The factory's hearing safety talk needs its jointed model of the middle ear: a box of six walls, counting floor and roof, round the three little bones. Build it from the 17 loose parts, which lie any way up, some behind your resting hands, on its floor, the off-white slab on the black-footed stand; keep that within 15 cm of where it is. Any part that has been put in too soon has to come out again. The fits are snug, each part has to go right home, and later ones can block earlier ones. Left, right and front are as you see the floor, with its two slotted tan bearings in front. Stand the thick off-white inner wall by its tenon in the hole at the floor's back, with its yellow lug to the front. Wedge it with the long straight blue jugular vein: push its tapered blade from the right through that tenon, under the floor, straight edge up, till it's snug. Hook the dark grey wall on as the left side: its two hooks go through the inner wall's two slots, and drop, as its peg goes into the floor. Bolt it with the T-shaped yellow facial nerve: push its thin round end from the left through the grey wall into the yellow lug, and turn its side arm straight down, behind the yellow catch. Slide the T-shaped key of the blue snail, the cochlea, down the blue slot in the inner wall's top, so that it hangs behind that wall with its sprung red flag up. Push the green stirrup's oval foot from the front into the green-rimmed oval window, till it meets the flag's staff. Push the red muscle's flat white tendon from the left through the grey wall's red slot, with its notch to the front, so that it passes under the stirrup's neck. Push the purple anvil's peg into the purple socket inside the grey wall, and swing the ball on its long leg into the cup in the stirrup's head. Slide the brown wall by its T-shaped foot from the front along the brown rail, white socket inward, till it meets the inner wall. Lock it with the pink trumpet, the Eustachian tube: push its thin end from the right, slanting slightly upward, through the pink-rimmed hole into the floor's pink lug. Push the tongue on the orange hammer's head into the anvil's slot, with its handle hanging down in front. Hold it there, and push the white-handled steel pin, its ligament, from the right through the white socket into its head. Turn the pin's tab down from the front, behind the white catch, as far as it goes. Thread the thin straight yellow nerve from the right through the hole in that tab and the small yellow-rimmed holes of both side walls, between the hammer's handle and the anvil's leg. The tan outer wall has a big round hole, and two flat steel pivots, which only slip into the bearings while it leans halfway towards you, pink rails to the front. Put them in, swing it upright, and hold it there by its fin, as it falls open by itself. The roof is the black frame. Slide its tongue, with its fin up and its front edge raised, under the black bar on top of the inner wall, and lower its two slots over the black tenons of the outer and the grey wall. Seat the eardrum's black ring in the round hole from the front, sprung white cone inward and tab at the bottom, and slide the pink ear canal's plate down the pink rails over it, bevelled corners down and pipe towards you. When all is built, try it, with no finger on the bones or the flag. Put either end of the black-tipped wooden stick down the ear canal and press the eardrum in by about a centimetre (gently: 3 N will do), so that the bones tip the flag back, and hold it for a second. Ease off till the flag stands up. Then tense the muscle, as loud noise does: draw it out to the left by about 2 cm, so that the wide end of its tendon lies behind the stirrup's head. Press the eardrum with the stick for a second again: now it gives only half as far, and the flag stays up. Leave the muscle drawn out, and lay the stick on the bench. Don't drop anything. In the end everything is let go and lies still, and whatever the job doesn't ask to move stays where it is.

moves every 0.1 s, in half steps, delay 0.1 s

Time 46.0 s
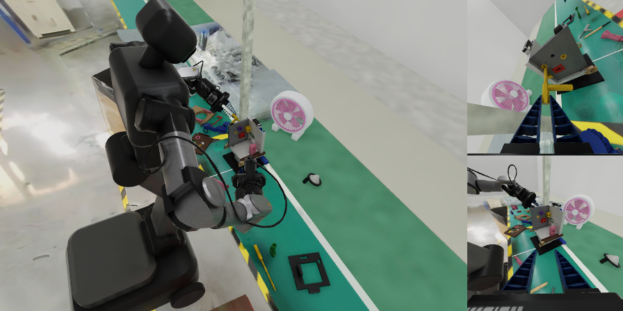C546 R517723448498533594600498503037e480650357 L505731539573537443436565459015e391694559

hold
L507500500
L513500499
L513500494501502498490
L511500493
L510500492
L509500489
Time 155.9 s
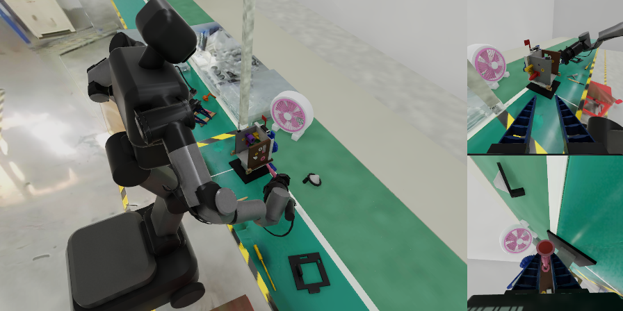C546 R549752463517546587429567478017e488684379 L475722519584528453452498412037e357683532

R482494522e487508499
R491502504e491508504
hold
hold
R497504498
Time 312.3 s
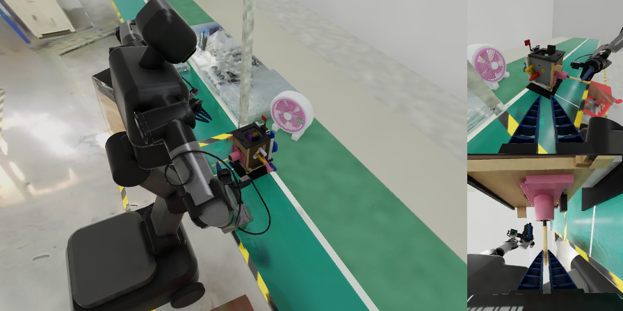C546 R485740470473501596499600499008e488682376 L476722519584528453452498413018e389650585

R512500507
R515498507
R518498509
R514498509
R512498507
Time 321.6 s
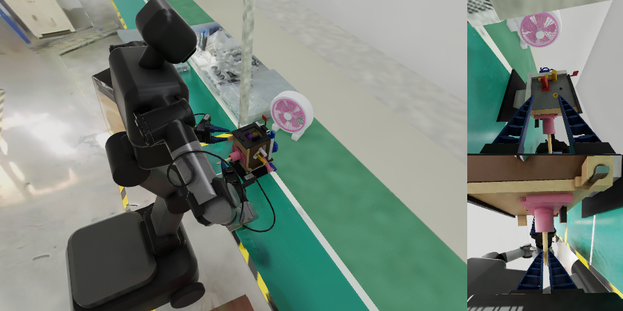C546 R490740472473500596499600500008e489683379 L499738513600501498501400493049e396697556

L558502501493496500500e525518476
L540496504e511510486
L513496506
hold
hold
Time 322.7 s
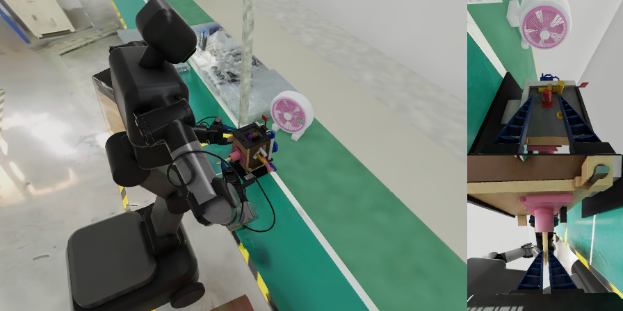C546 R490740472473500596499600500008e489683379 L514739513600502500502400499049e403701552

L512496500501500498460
L502500501500500500464
L502500501500500500480
L502500501500500500480
L502498501500500500481
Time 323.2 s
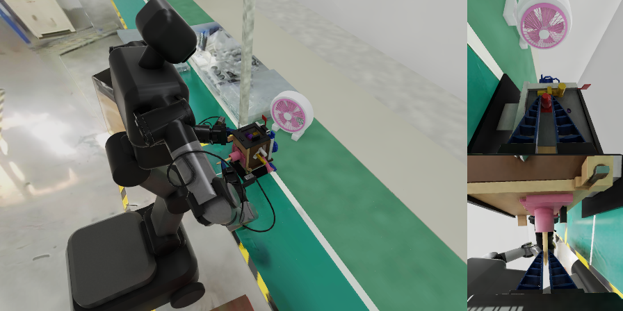C546 R490740472473500596499600500008e489683379 L517739513600502500502400499020e405702551

L502498501
L502500501
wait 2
L500500504
L497500508
L495500511
L495500511
L494500510
L493500512
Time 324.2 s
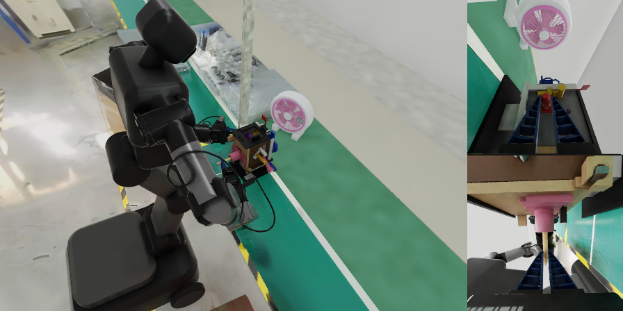C546 R490740472473500596499600500008e489683379 L516739515600502500502400499020e405701553

L491500514
L493500512
L496500507
L498500503
hold
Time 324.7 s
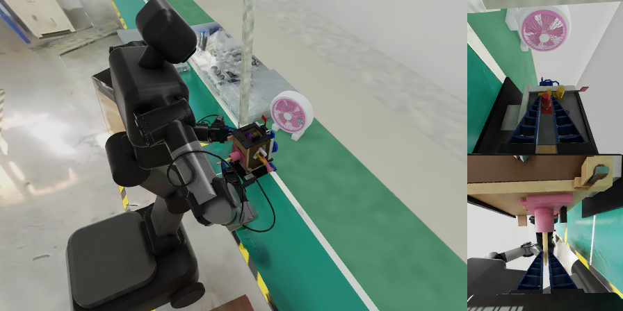C546 R490740472473500596499600500008e489683379 L515739517600502500502400499020e404700554

hold
L499500502500500500519
L499500502500500500519
L500500500500500500516
hold
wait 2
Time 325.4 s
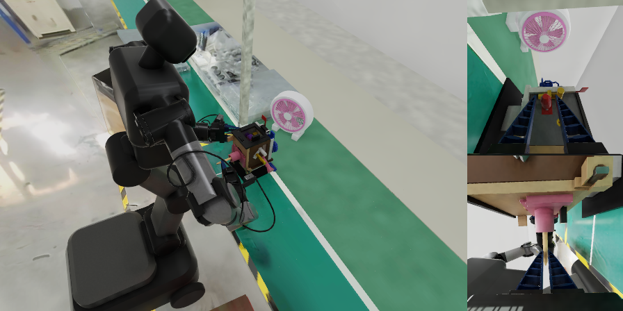C546 R490740472473500596499600500008e489683379 L515739518600502500502400499037e403700554

hold
L475500498
L450500497
L430498498511504502500
L425492500522508502500
L441482503540514504500
L458476502552520504500
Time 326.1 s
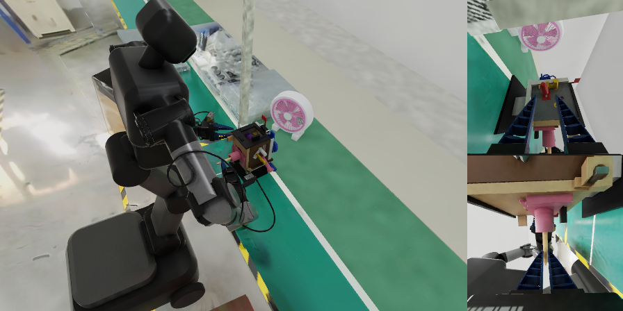C546 R490740472473500596499600500008e489683379 L501737518600503497502401486037e395695559

L467468503557524500500
L468466506560524498500e463446540
L468466506560524495500e463444536
L467468507560526495500
L465474506561528494500
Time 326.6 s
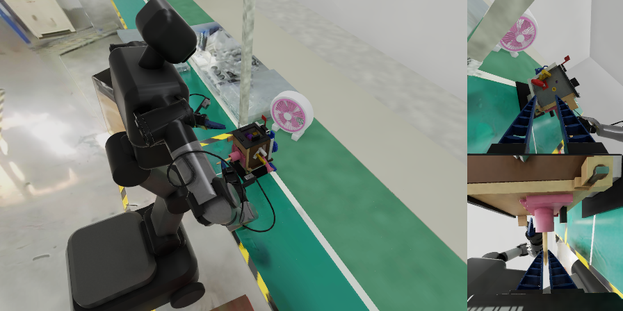C546 R490740472473500596499600500008e489683379 L492730518597509478493422438037e387681570

L466476505561528494500
L466482505561528494500
L464482505559530493500
L461486506558530491500
L459484505557530489500e485434516
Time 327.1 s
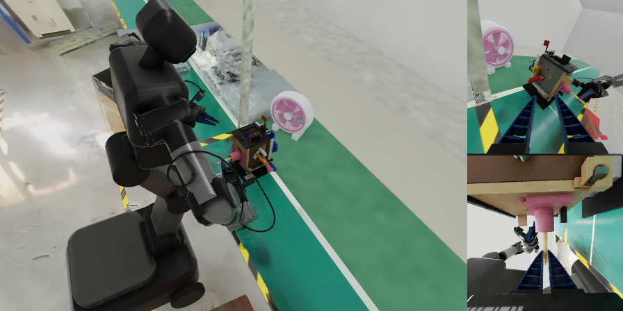C546 R490740472473500596499600500008e489683379 L483725519590520461469467411037e384664579

L465484504547526489500e486444510
L469486504537522490500
L485492502519512496500
L494498501506504499500
hold
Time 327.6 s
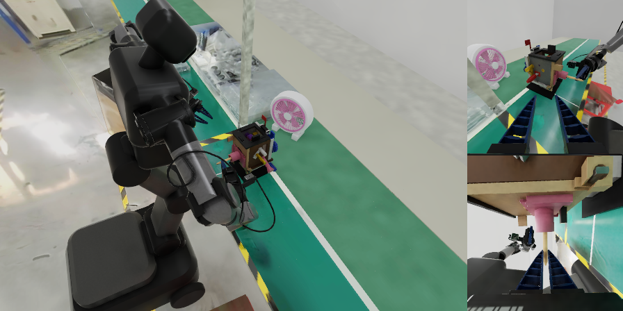C546 R490740472473500596499600500008e489683379 L476722520584527453452498412037e382653582

hold
hold
hold
R503500502501500498493
R506500506
R507500507
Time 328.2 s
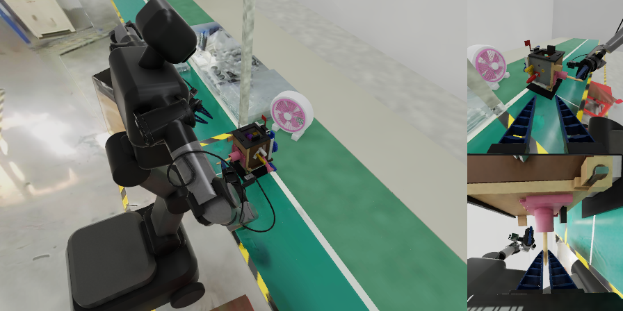C546 R490740472473500596499600500008e490683379 L476722520584527453451498413037e383653582

R508500505
R507500504
R507498504
R507498504
R508500505
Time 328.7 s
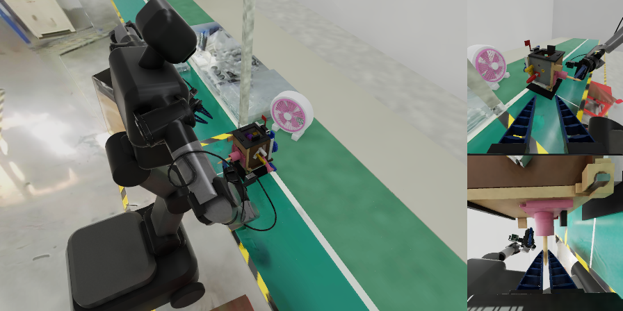C546 R491740473473499596499600500008e490684380 L476722520584527453451498413037e383653582

R507500504
R503498502
hold
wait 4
R506500502
R508500503
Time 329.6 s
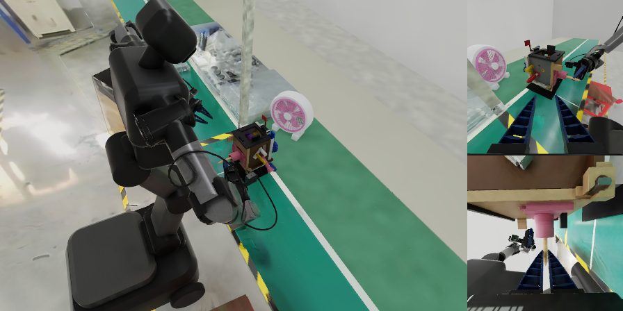C546 R492740474473499596499600500008e490684381 L476722520584527453451498413037e383653582

R507500504
R505500503
R503500502
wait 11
R502500501
hold
hold
hold
hold
hold
R500500500
hold
hold
hold
hold
hold
hold
R486498489
R472498480
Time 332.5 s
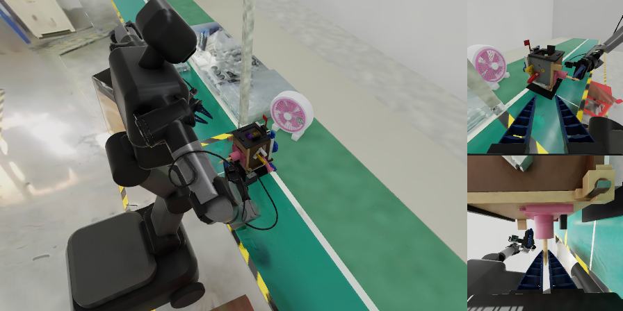C546 R492740474473499596500600501008e490684381 L476722520584527453451498413037e383653582

R459500474
R458502473
R456502472
R456500472497498501493
R462500466
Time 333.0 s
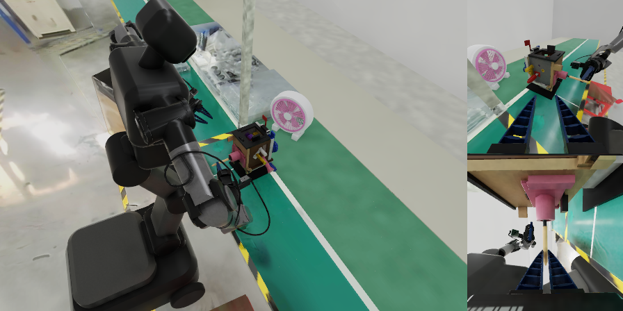C546 R484739469474499597500600501008e487682376 L476722520584527453451498413037e383653582

R469498459
R492498445497496498493
R511496434496494495493
R540508433489488476493e517466485
R557516439481480462493e529458488
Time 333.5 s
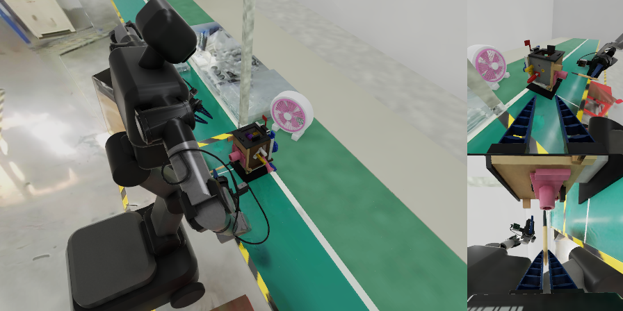C546 R483739457471503596504600498008e487676371 L476722520584527453451498413037e383653582

R580516444479474451493
R586518443478468446493
R596518442477466443493
R601518441475464442493
R607518443475462442493
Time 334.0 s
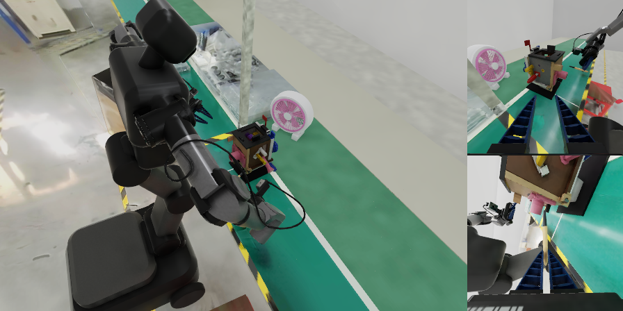C546 R503744442457538582549586487008e497665371 L476722520584527453451498413037e383653582

R611518445475464442493
R610520442474466443493
R608522438472466444493
R606524437472466444493
R604524436472466444493
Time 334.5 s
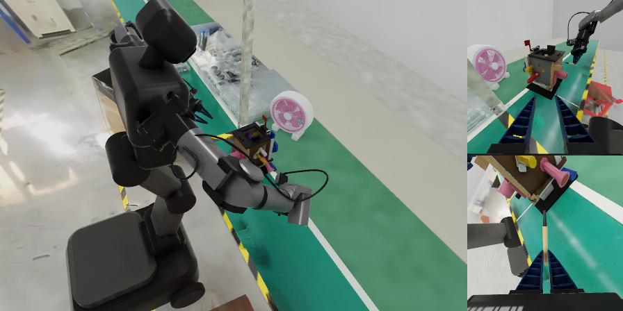C546 R530750427465576555588546493008e505656375 L476722520584527453451498413037e383653582

R597528436470466446493
R595530437470466446493e499490494
R572538451477472457493e497510498
R551548464483478470493
R518562478490488486493
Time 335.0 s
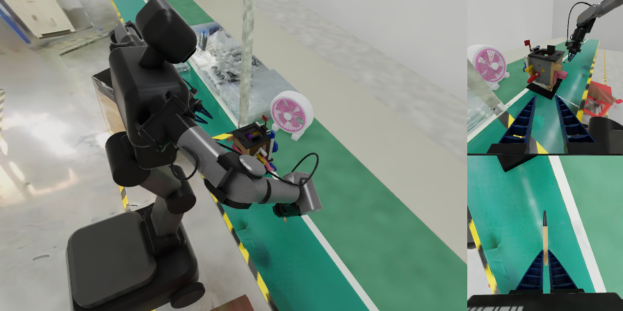C546 R555758413494595529599502514008e507653376 L476722520584527453451498413037e383653582

R502566489495496497493
R491542492
R491518492
R496504491
R496504491
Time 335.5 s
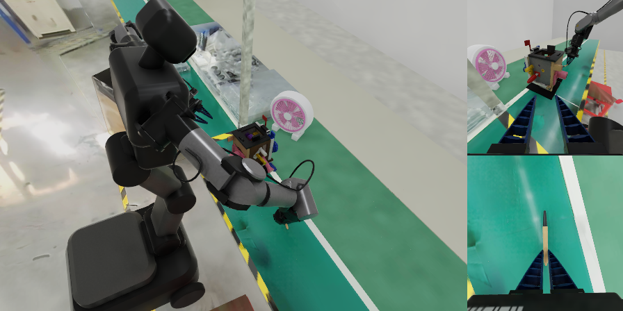C546 R556767412497596527598499518008e508659379 L476722520584527453451498413037e383653582

R495504492
R495504492
R494504494
R494504494
R494504494
R495504492
R495504492
R496504495
R496504495
R496502495
R496502495
R496502495
R496502495
R496502495
R498502496
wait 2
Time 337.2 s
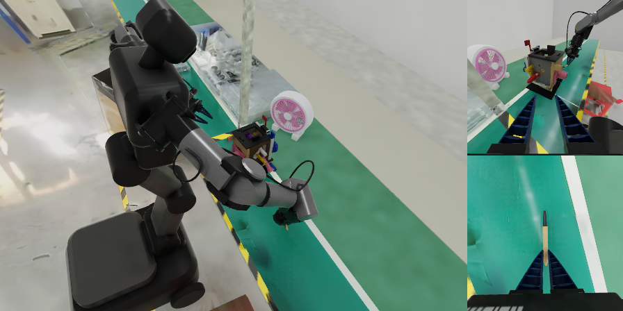C546 R556768411496597526598499518008e508660379 L476722520584527453451498413038e383653582

hold
R498504499
R498506499
R498508499502502501493
R498508499
R499508502
R501506506
R501506503
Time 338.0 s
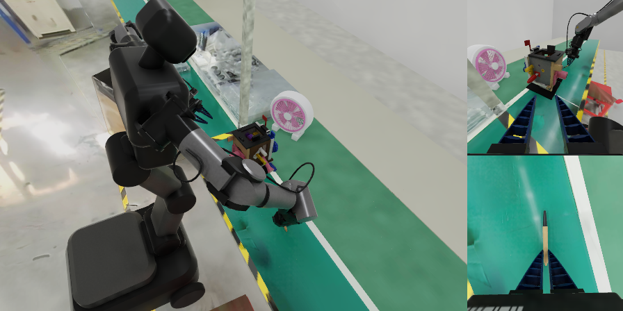C546 R555769411496596526598500517008e507661380 L476722520584527453451498413038e383653582

R502506501
R502506501
R502506504
R502504504
R500500500
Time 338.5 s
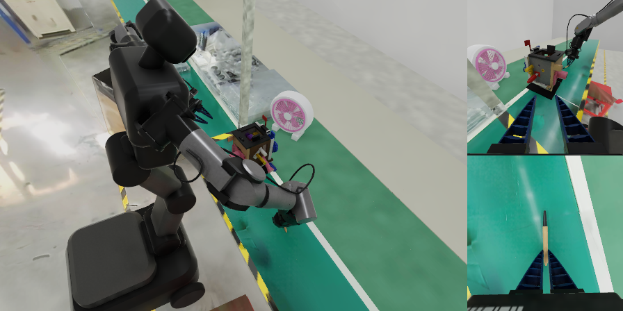C546 R555771410495596526599500517008e508662381 L476722520584527453451498413038e383653582

hold
hold
hold
hold
R500500500500500500515
R500500500500500500515
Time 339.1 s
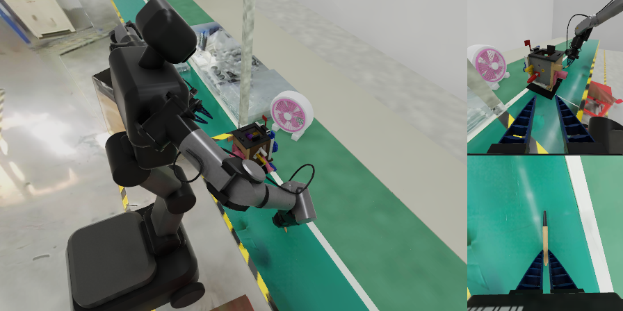C546 R555771410496596526599500517009e507662380 L476722520584527453451498413038e383653582

R500500500500500500512
hold
hold
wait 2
R502478494
R503456488
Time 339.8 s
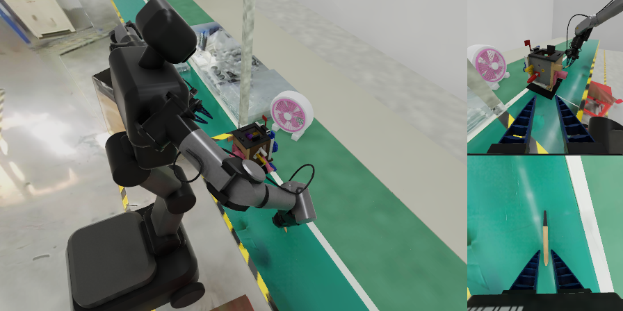C546 R555770410496596526599500517022e507661380 L476722520584527453451498413038e383653582

R505434484
R503422488
R504414493
R506410499
R505422503
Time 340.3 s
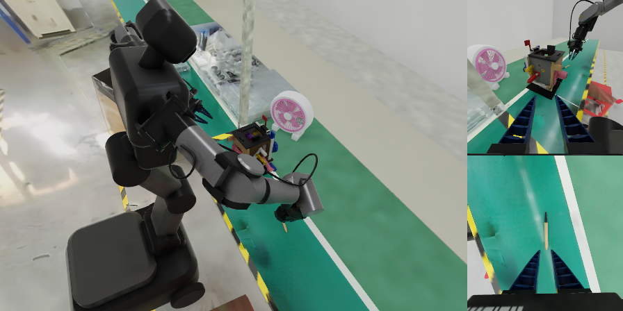C546 R555753407495596526599500517022e506649374 L476722520584527453451498413038e383653582

R505434503
R502462504
R505484503
R501498503
hold
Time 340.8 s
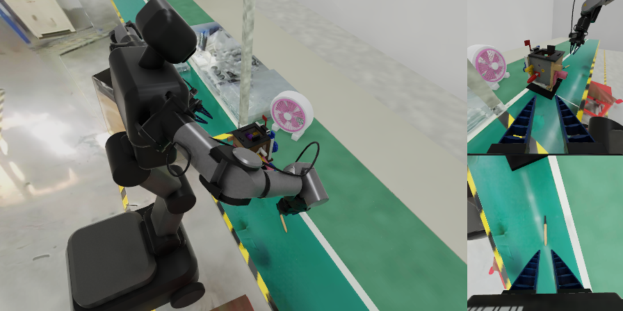C546 R556743407496596526599500517022e504642371 L476722520584527453451498413038e383653582

hold
hold
hold
hold
hold
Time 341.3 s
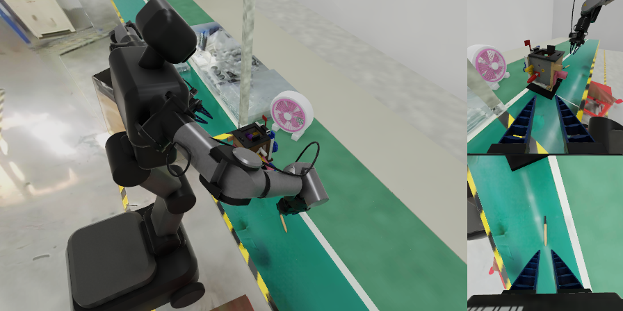C546 R556743407496596526599500517022e504642371 L476722520584527453451498413038e383653582

hold
hold
hold
hold
hold
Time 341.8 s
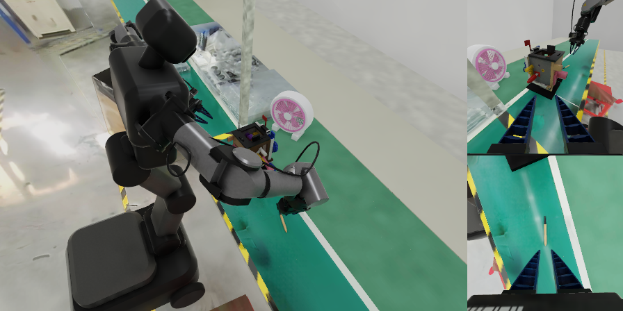C546 R556742407496596526599500517022e504642371 L476722520584527453451498413038e383653582

done
